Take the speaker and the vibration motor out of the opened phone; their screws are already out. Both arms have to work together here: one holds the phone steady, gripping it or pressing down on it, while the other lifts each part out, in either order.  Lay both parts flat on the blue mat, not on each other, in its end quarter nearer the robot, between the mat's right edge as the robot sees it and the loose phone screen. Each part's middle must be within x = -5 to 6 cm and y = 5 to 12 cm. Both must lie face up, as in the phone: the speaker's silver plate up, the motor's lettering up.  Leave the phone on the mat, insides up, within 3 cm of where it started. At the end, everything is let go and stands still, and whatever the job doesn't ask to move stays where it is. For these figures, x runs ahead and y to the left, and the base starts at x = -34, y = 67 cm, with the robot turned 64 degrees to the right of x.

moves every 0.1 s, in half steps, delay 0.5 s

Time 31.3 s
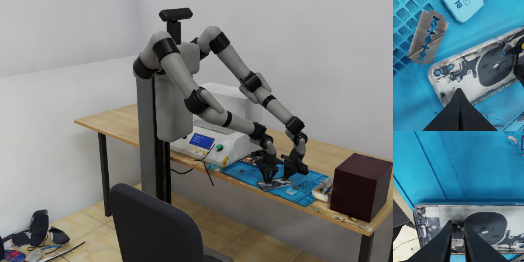C520 R575700647500600501591500541012e502603621 L595702655461592494409461485000e560605702

R497498492 L492510506
R497496492 L492512506
R500496493 L492510506
R502496496 L493510508
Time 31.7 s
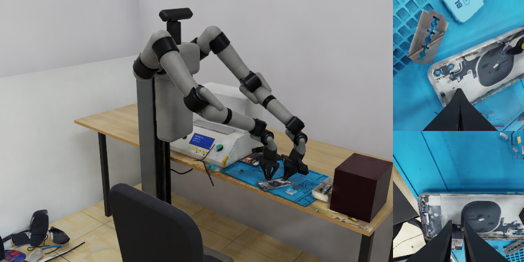C520 R576697646500600501591499541012e501601619 L595702655461592494409461485000e560605702

L492510506
L492510506
L492510506
L492510506
L492510506
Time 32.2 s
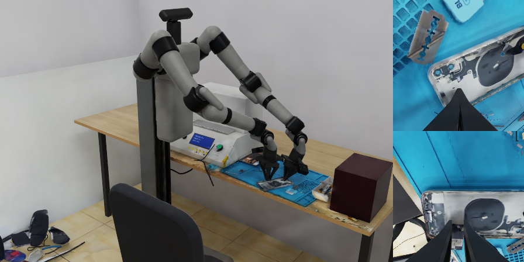C520 R576697645499600500591501540012e501600619 L595702655461592494409461485000e560605702

R496498521500510500500 L492510506
R488496541500518500500 L492510506
R482498566503522500500 L492510506
R478502574503528500500 L492510506
R481504562501522502500 L492510506
R483500570503520500500 L492512506
R486496575502526499500 L492510506
R484500569503520500500 L492510506
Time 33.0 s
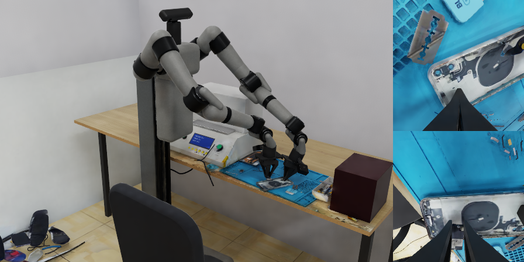C520 R575695651500600499596500529012e501602620 L595702655462592494409461485000e560605702

R483502575504520502500 L492510506
R484504572503528500500 L492510506
R486502565503520500500 L492510506
R487504572503520498500 L492510506
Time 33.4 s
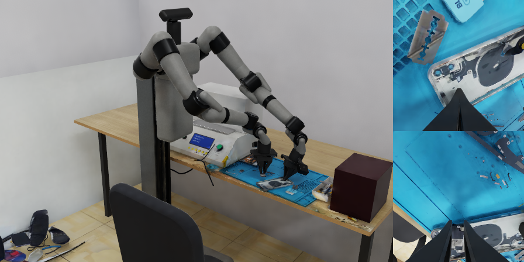C520 R571695661500600498600501510012e501606623 L595702655462592494409461485000e560605702

R490504570500530497500 L491510504
R487510577500534497500 L492510506
R490512570500534497500 L492510506
R494514552500534497500 L492510506
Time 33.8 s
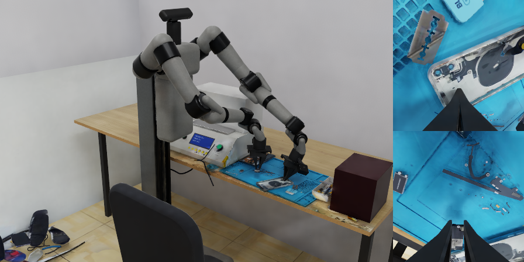C520 R567697674498600500600502494012e502611630 L595702655462592494409461485000e560605702

R495516544500534497500 L492510506
R498514527500528497500 L492510506
R502512516500522497500 L491510504
R506510505498512497500 L492510506
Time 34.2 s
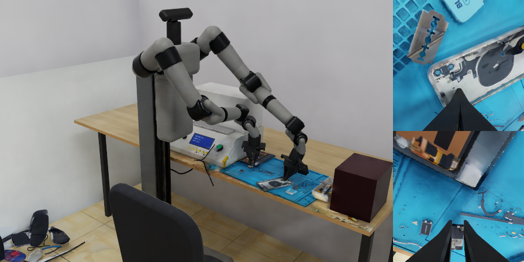C520 R564698686497600500595503470012e503617640 L595702655462592494409461485000e560605702

R507510500 L492510506
R507508500 L492510506
R509506498 L492510506
R509504498499498496508 L497504502
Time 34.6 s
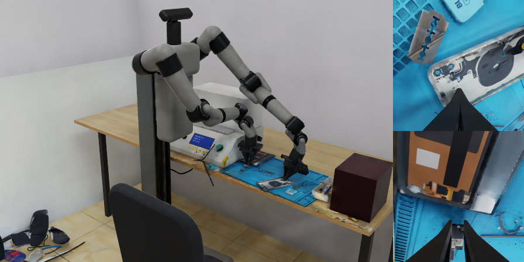C520 R562701693497600501588503453012e503621648 L595702655462592494409461485000e560605702

R510500500499498496508 L500496497
R510490500499498496506 L502486499
R509482498 L502478499
R508466494 L500462500
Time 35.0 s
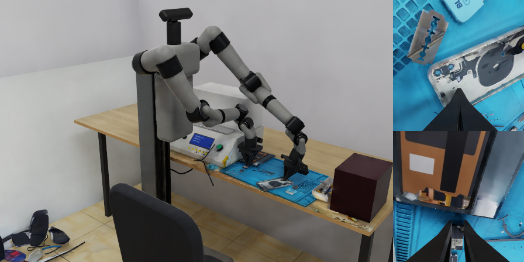C520 R561703693497600501587503450012e502623650 L595702655462592494409461485000e560605702

R506458488 L504452509
R502446476 L505440516
R502436466 L504434522
R504458472 L508456517
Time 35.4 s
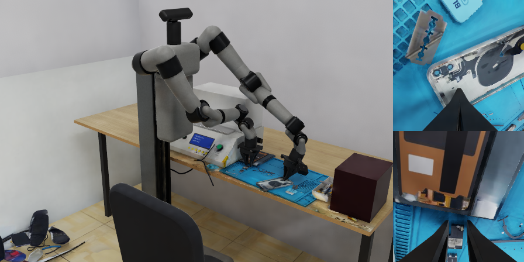C520 R562701693498600501587502451019e503622649 L593702654461592495409460485000e561605703

R504488485 L513482510
R495506496 L506496505
R496506498
R497506500
